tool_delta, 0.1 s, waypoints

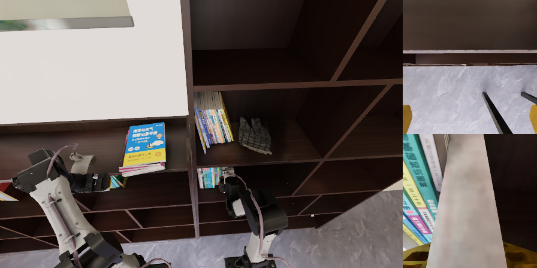R 133 838 472, -2 46 89, 100 -6 6, 31. L -426 582 307, -1 90 43, 100 -2 7, 94. Camera 993, -1 71 70, 100 1 0

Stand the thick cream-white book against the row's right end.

R493495499503501500469 L500500500500500500501
